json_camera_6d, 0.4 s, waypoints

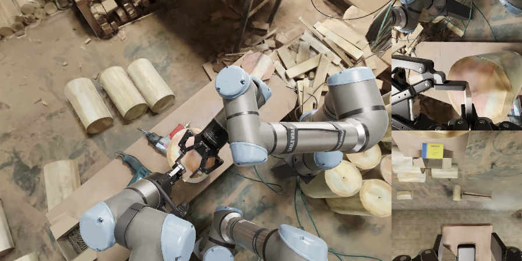R -31 111 694, -66 72 21, 70 69 -19, 59. L -43 120 681, 41 -16 90, -59 71 39, 6. Camera 1224, 0 -27 -96
{"right": {"position": [-0.031, 0.111, 0.694], "rotation": [0.282, -0.025, 0.959, 0.700, 0.689, -0.187], "gripper": 0.059}, "left": {"position": [-0.043, 0.120, 0.681], "rotation": [0.699, 0.688, -0.192, -0.587, 0.707, 0.395], "gripper": 0.006}}

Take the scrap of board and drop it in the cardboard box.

{"right": {"position": [-0.032, 0.112, 0.694], "rotation": [0.279, -0.022, 0.960, 0.700, 0.689, -0.187], "gripper": 0.088}, "left": {"position": [-0.042, 0.119, 0.681], "rotation": [0.699, 0.688, -0.192, -0.587, 0.707, 0.395], "gripper": 0.000}}
